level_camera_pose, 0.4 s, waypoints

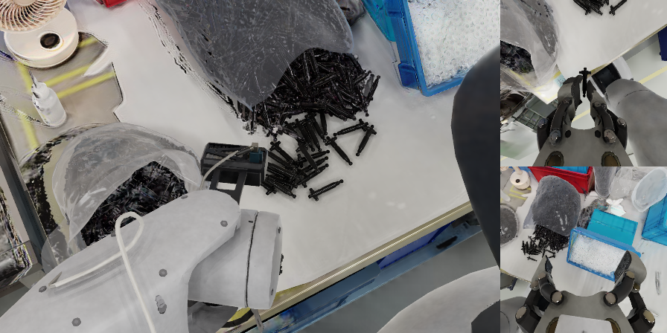R 314 584 570, -56 62 55, 70 -1 71, 121. L -4 711 216, 9 96 28, 99 -6 -12, 7. Camera 843, 0 90 43, 100 0 0
R578646393444562555570499571121 L499678304509596528599494488007

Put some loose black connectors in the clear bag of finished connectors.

L478668298519593533597478508000
